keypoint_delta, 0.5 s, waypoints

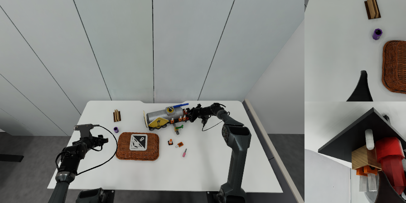R 244 855 574, -59 73 34, -52 -2 -86, 23. L -316 699 320, -6 79 61, 99 0 11, 60. Camera 955, -1 77 63, 100 2 0

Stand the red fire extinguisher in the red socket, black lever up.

R499506500487499481511500520 L500500500505500501496500500
